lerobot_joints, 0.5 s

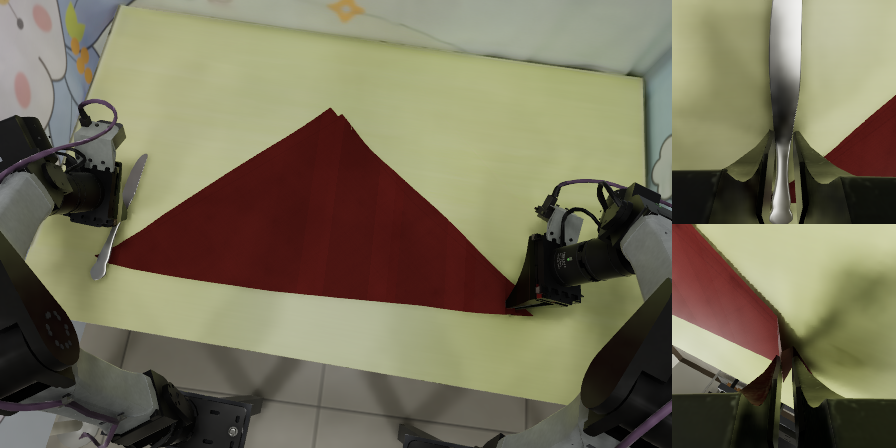R joints -20 115 71 -60 -24 -25, 266 -259 16, -6 45 -89, 4 -89 -45, 8. L joints 37 103 60 -28 17 35, 297 406 17, 42 -5 -91, -3 -100 4, 15. Camera 88 -3 802, 30 6 -95, 18 -98 0
{"right_j1.pos": -19.9, "right_j2.pos": 114.6, "right_j3.pos": 71.2, "right_j4.pos": -59.8, "right_j5.pos": -23.5, "right_j6.pos": -25.4, "right_grip.pos": 10, "left_j1.pos": 36.8, "left_j2.pos": 102.7, "left_j3.pos": 59.7, "left_j4.pos": -28.2, "left_j5.pos": 16.7, "left_j6.pos": 35.5, "left_grip.pos": 17}

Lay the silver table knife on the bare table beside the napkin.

{"right_j1.pos": -20.4, "right_j2.pos": 114.4, "right_j3.pos": 71.2, "right_j4.pos": -58.7, "right_j5.pos": -23.2, "right_j6.pos": -25.4, "right_grip.pos": 0, "left_j1.pos": 39.5, "left_j2.pos": 104.5, "left_j3.pos": 63.4, "left_j4.pos": -30.8, "left_j5.pos": 16.2, "left_j6.pos": 38.4, "left_grip.pos": 0}
